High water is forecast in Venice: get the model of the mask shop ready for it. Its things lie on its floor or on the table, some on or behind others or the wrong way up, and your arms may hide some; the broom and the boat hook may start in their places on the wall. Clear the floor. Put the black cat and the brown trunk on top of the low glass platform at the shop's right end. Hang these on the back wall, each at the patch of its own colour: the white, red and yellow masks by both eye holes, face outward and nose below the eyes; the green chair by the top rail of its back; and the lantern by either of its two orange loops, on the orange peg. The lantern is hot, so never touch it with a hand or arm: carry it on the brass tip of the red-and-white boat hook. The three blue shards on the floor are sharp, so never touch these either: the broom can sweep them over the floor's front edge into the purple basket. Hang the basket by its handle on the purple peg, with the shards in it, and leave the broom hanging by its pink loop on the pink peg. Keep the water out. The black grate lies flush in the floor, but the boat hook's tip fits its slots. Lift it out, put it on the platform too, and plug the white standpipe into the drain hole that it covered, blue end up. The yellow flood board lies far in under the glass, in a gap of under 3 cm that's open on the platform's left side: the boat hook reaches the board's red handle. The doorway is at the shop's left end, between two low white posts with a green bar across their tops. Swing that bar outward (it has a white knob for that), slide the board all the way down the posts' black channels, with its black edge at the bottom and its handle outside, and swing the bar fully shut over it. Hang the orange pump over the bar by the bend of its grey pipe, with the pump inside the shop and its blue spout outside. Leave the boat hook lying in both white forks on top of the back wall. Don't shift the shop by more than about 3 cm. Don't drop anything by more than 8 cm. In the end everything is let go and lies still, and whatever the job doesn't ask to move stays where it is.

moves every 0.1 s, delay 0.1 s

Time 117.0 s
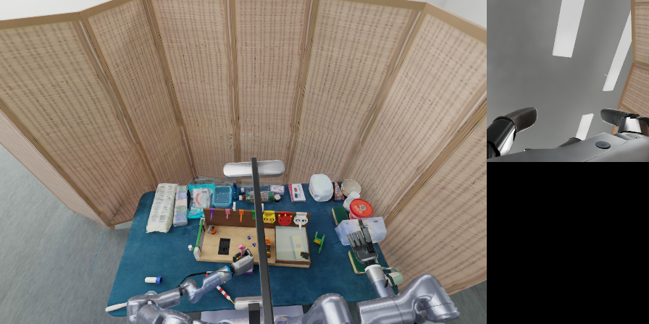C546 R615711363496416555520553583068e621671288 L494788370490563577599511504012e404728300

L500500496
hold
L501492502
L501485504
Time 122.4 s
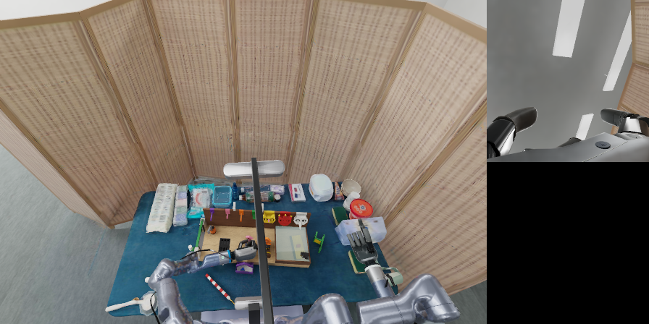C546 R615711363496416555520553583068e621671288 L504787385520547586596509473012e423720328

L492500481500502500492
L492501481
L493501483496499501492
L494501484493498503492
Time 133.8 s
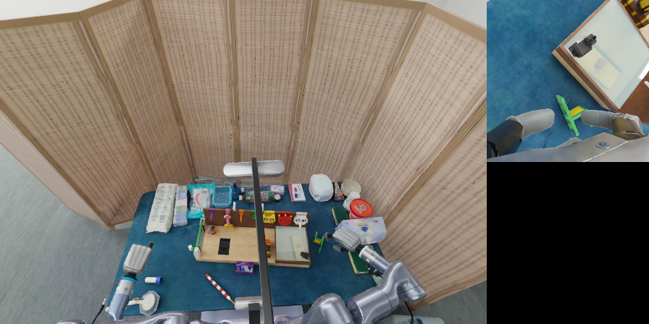C546 R600769371460592506438468572028e619691304 L390749355496590544527459587062e388673274

R492530506504493484500
R493531506503492484500
R493530506503492485500
R496518504502495491500
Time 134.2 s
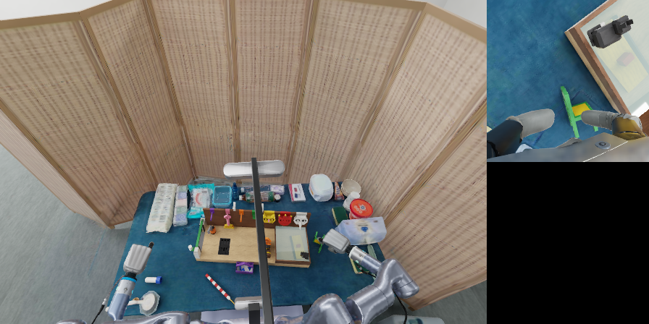C546 R597781373483598510424480562028e618694307 L390749355496590544527459587062e388673274

R497515503502496493500
R499517505503495490500
R496518503502495491500
R498511502502496494500
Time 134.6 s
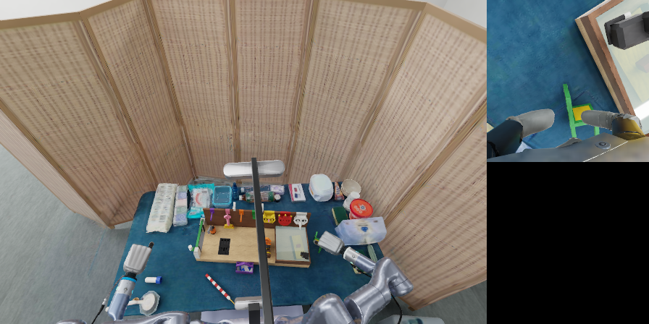C546 R596788375495599514418488556028e616698309 L390749355496590544527459587062e388673274

R499509501501497495500
R499509502501496494500
R498509502501496495500
R499508501502497495500
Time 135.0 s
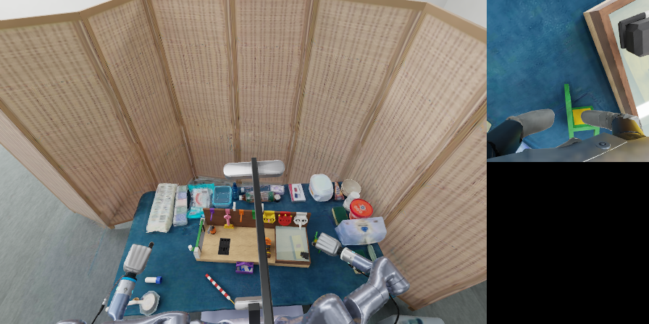C546 R596792376502599516414493551028e615699311 L390749355496590544527459587063e388673274

R499507501501498496500
R499507501501498496500
R499507502502496495500
R499506501501497496500
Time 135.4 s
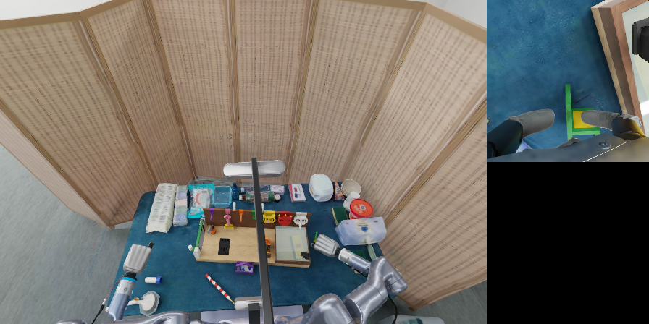C546 R596795376508598519412498548028e615701311 L390749355496590544527459587063e388673274

R499503500
hold
hold
hold
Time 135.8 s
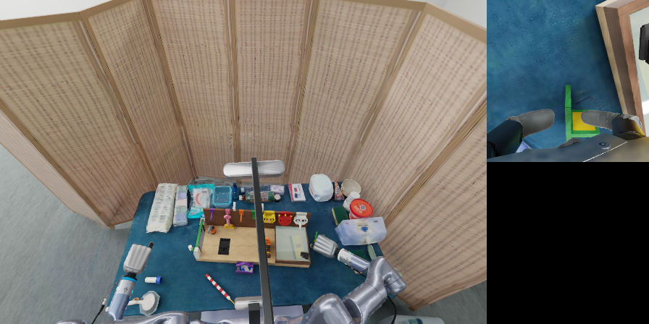C546 R596796377510597520411500546028e614702312 L390749355496590544527459587063e388673274

R500506501
R501511502
R500512502
R500509502
R500505501501500500500
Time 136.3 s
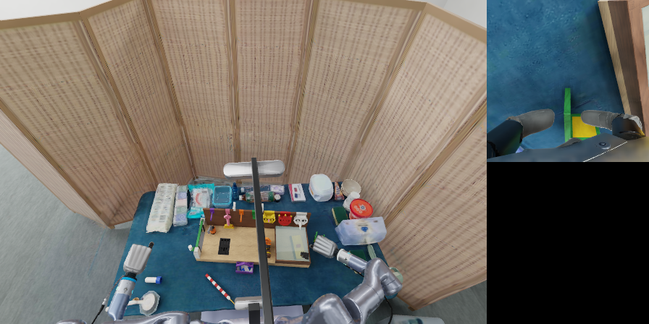C546 R596799378511597520411500546028e613706312 L390749355496590544527459587063e388673274

R500505500
R501506500
R501507501
R501507501
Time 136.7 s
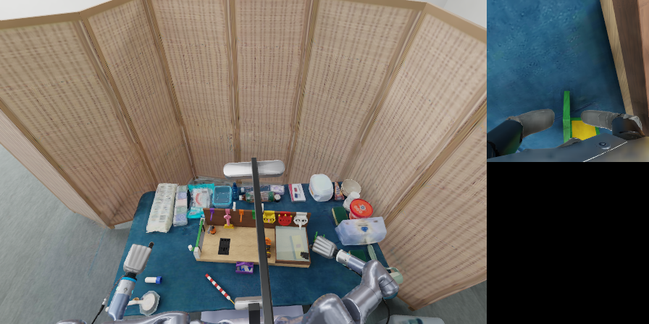C546 R596802378511597521411500546028e612709312 L390749355496590544527459587063e388673274

R500505500
hold
hold
hold
